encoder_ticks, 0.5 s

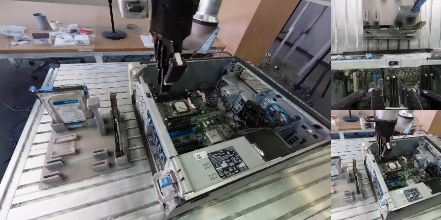R joints 51 -95 115 -111 -90 -129, 421 -168 214, 0 0 -100, -100 -1 0, 29. Camera 687 -272 416, -64 29 -72, 29 95 12
2629,971,3354,788,1024,584,29

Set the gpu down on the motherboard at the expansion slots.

2514,1030,3174,911,1025,469,28
